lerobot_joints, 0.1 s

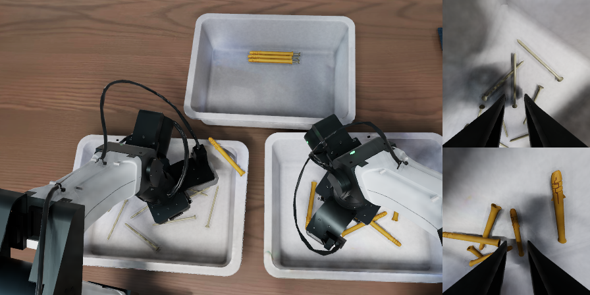R joints 33 97 48 -38 7 -116, 242 -122 25, 11 -9 -99, 53 85 -1, 31. L joints -10 89 36 -32 7 51, 227 193 23, 7 -14 -99, -87 -50 1, 29. Camera -5 10 873, 37 12 -92, 8 -99 -10
{"right_j1.pos": 33.2, "right_j2.pos": 97.3, "right_j3.pos": 48.2, "right_j4.pos": -37.9, "right_j5.pos": 7.5, "right_j6.pos": -115.9, "right_grip.pos": 34, "left_j1.pos": -9.6, "left_j2.pos": 89.4, "left_j3.pos": 36.1, "left_j4.pos": -31.7, "left_j5.pos": 7.3, "left_j6.pos": 51.5, "left_grip.pos": 32}

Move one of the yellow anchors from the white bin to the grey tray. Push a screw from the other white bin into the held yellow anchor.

{"right_j1.pos": 33.6, "right_j2.pos": 98.8, "right_j3.pos": 47.4, "right_j4.pos": -35.9, "right_j5.pos": 7.4, "right_j6.pos": -115.4, "right_grip.pos": 35, "left_j1.pos": -9.3, "left_j2.pos": 91.0, "left_j3.pos": 35.2, "left_j4.pos": -29.4, "left_j5.pos": 7.4, "left_j6.pos": 52.3, "left_grip.pos": 31}
